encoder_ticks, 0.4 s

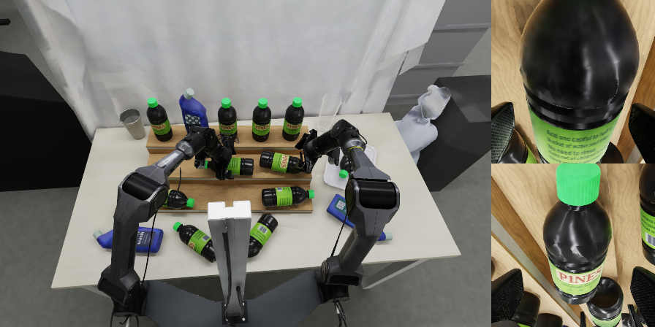R joints -8 102 -76 33 61 84, 391 -244 173, 24 45 -86, -95 31 -10, 85. L joints -30 125 -102 -18 54 -103, 406 -7 128, 12 -37 -92, 98 -13 18, 90. Camera -159 -22 976, 56 -4 -83, -6 -100 0
1954,3214,1184,2419,2738,3006,85,1704,3465,886,1840,2667,871,90

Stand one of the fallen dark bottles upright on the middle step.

1954,3214,1184,2419,2738,3006,86,1701,3485,892,1838,2642,882,89
